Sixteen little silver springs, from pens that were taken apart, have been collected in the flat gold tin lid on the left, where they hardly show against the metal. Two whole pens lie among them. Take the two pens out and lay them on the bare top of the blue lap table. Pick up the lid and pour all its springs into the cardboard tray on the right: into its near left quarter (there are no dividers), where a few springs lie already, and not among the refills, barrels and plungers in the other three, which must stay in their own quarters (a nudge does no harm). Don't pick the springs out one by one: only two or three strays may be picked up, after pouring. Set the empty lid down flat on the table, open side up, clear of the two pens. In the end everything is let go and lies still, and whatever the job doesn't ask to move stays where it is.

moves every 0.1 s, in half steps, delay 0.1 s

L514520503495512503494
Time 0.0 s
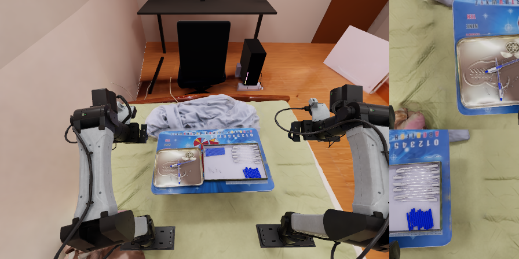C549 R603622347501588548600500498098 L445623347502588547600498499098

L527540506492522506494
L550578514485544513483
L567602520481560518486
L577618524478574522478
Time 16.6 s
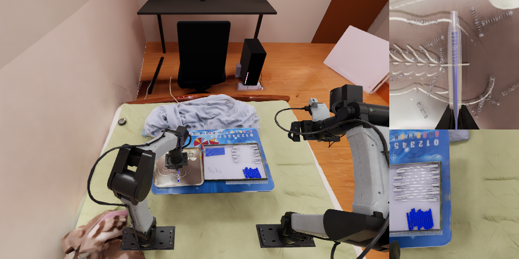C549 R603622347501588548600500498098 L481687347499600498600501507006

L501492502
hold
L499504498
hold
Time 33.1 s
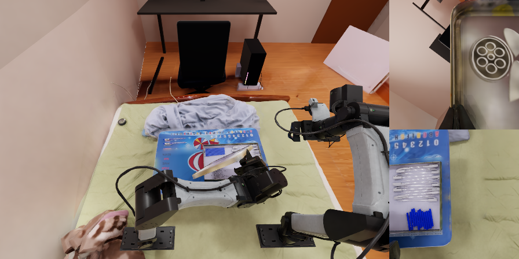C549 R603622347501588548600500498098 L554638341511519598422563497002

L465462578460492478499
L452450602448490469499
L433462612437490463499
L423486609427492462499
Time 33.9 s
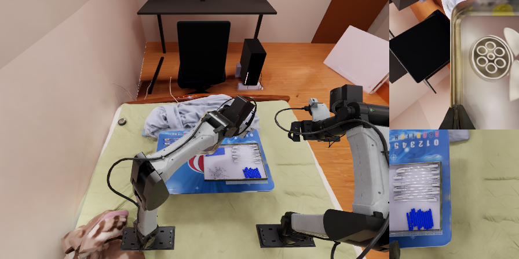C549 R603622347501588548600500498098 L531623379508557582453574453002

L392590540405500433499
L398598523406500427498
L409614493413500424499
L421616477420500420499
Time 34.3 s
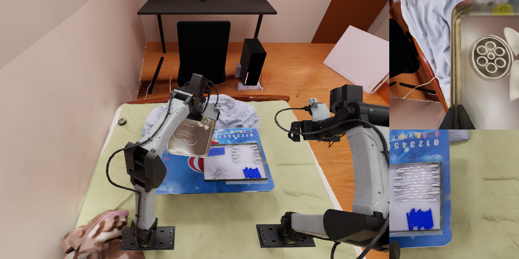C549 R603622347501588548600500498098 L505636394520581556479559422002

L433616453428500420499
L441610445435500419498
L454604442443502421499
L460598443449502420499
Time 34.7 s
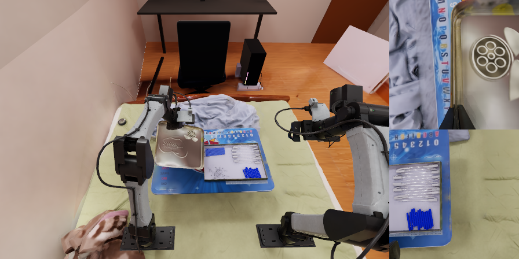C549 R603622347501588548600500498098 L485658390542586528500531405002

L476600445456506426499
L488600446459506429499
L508588457469508441499
L522576466478506452499
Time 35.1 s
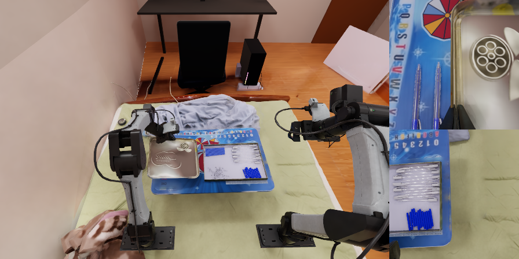C549 R603622347501588548600500498098 L474678384563577511508508401002

L532558477488504462499
L535548482493502470499
L533536489494500474499
L535534492495498478498
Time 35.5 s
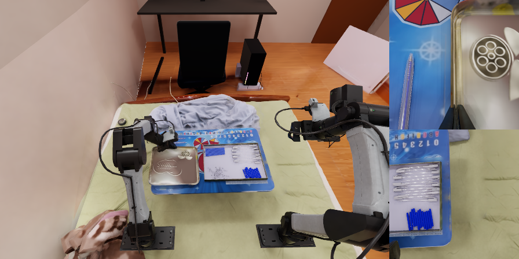C549 R603622347501588548600500498098 L476691381570571506506502400002

L528524494496500483499
L522514495497500487499
L514510495498500491499
L510510494496500493499
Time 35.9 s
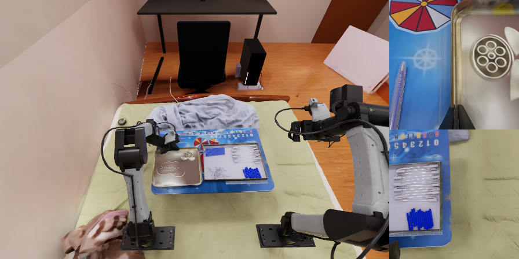C549 R603622347501588548600500498098 L478694381575566506507501400002

L510510492496500493499
L508508494495500495499
L508508494495502495525
L506508491495502495525
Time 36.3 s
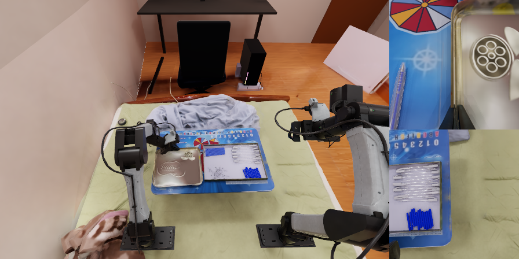C549 R603622347501588548600500498098 L479694381575566506507501400005

L507504489495500495518
L507502487493500494500
L507502487493500496500
L507502487493500496500
L505502487493500496500
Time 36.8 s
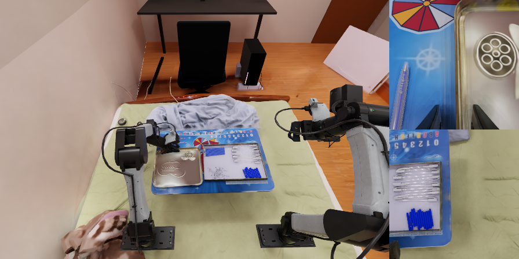C549 R603622347501588548600500498098 L479695382575566507507503400026

L505502489493500496500
L504502491493500496500
L502502492
L499500496
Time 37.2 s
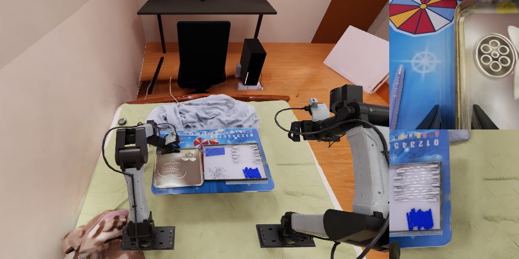C549 R603622347501588548600500498098 L480695381577564505507500400026

hold
hold
L497500503
L497500503
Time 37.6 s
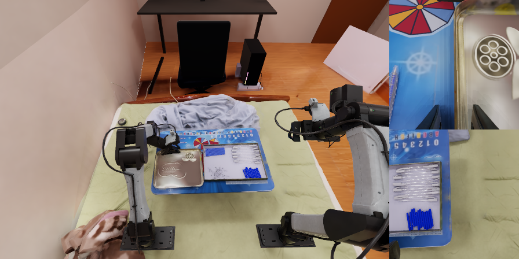C549 R603622347501588548600500498098 L480695380577563504507498400026

L497500503
L497500503
L497500503
L497500503
L497500503
L498478508509500504500
L497456512516500504500
L499416512523500505508
L501376513531500507508
L514346483527500508523
L528334451517500508519
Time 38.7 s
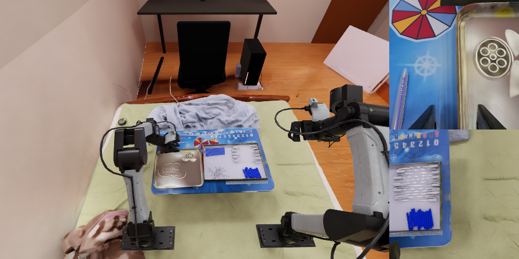C549 R603622347501588548600500498098 L479689381574567508506505400037

L538348415500500510531
L543364397487498511521
L540380392481496512529
L536388391478494513519
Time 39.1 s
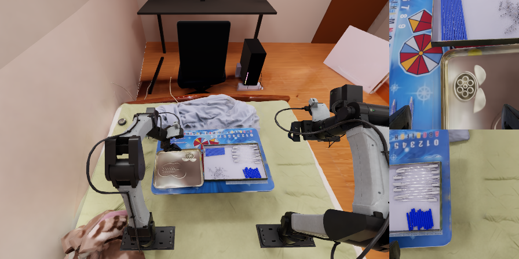C549 R603622347501588548600500498098 L485667371569572508502509400076

L525408409481492510518
L518422430486492507508
L507442461493492503500
L505456481500494500500
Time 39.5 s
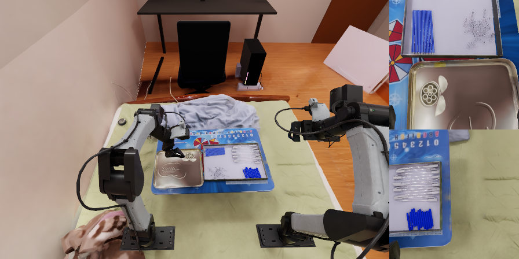C549 R603622347501588548600500498098 L489656358563577501502499400097

L504464491505494497500
L505464497507496496500
L506462499510496494500
L506462499510496494500
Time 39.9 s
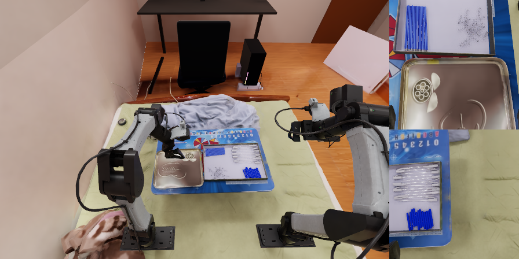C549 R603622347501588548600500498098 L489656356562579499504495400097

L506466499510498494500
L506474501508498494500
L505488503503500495500
L505498503
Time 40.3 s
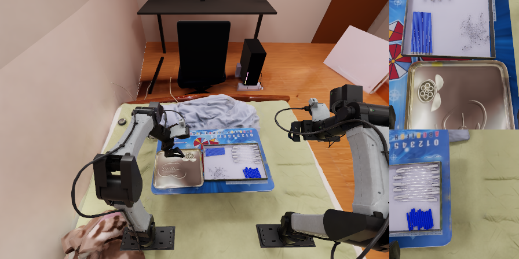C549 R603622347501588548600500498098 L489651356562578503505500400097

L505500503
L503502503
L501502502
L501504504
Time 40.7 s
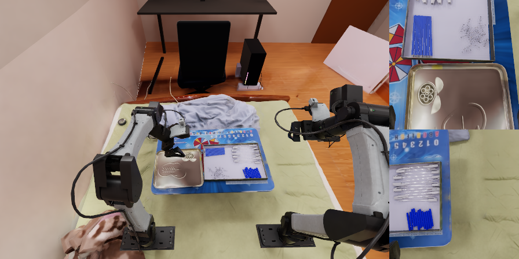C549 R603622347501588548600500498098 L490651356564577503505500400097

L501504504
L499504504
L500504502
L500506502
L500506502
L500506502
L500504500
hold
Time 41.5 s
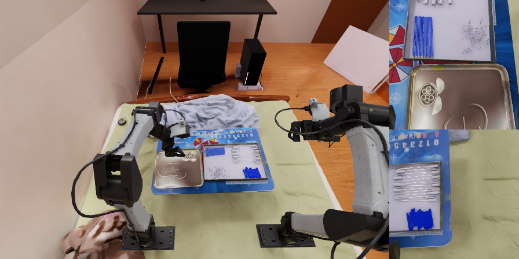C549 R603622347501588548600500498098 L490651356564577503505500400097

hold
hold
hold
hold
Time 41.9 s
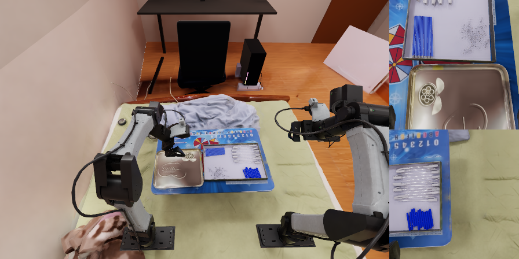C549 R603622347501588548600500498098 L490651356564577503505500400097

hold
hold
hold
hold
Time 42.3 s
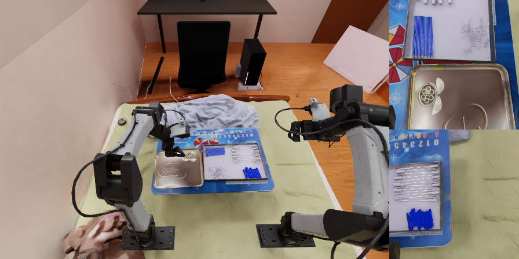C549 R603622347501588548600500498098 L490651356564577503505500400097

done
